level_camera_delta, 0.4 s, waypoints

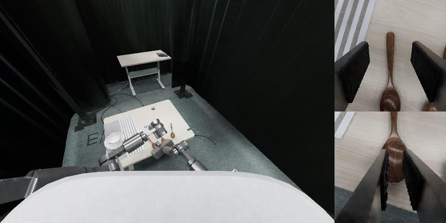R -94 858 416, -44 74 50, 75 0 66, 13. L -169 789 500, -31 89 33, 74 1 67, 42. Base. Camera 903, 0 72 69, 100 0 0

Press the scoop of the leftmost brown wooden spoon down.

R501517501500500500499 L500500500500500500499 B500500500
